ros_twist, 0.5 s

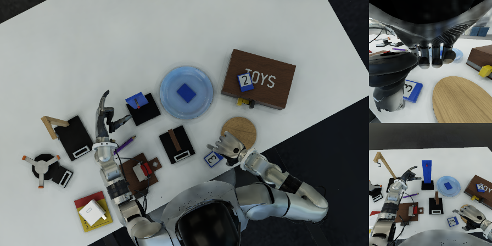R 128 -127 51, -9 24 -97, -91 -41 -2, 71, tips -13 -49 139, -15 -136 134, 5 -76 88, 19 -80 86, 30 -85 75. L 385 106 96, 26 -95 -19, 96 27 -3, 85, tips -13 48 137, -14 151 127, 7 79 84, 22 81 85, 36 82 77. Camera 183 -22 1339, 6 -3 -100, -40 -92 0

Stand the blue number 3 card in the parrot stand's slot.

right_twist: {linear: {x: -0.002, y: 0.004, z: -0.031}, angular: {x: 0.00, y: 0.00, z: 0.00}}
right_gripper: {position: 0.069}
right_thumb: {thumb_x: 0.000, thumb_y: 0.000, thumb_z: 0.000}
right_index: {index_x: 0.000, index_y: 0.000, index_z: 0.000}
right_middle: {middle_x: 0.000, middle_y: 0.000, middle_z: 0.000}
right_ring: {ring_x: 0.000, ring_y: 0.000, ring_z: 0.000}
right_little: {little_x: 0.000, little_y: 0.000, little_z: 0.000}
left_twist: {linear: {x: 0.000, y: 0.000, z: 0.000}, angular: {x: 0.00, y: 0.00, z: 0.00}}
left_gripper: {position: 0.085}
left_thumb: {thumb_x: 0.000, thumb_y: 0.000, thumb_z: 0.000}
left_index: {index_x: 0.000, index_y: 0.000, index_z: 0.000}
left_middle: {middle_x: 0.000, middle_y: 0.000, middle_z: 0.000}
left_ring: {ring_x: 0.000, ring_y: 0.000, ring_z: 0.000}
left_little: {little_x: 0.000, little_y: 0.000, little_z: 0.000}
